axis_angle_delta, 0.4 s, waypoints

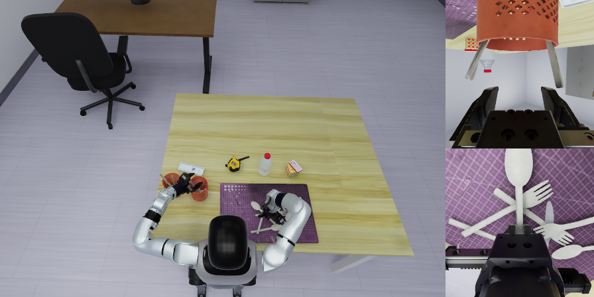R 246 -174 27, -4 -6 -100, 71 -70 2, 9. L 346 171 163, 71 -63 -31, 66 75 -1, 55. Camera -184 20 1184, 57 4 -82, 9 -100 1

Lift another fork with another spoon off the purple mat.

right position: -0.1 0.8 1.0; rotation: 0.07 -0.03 -1.00 15.7; gripper: 0.0
left rotation: -0.75 0.65 -0.10 0.1; gripper: 5.6
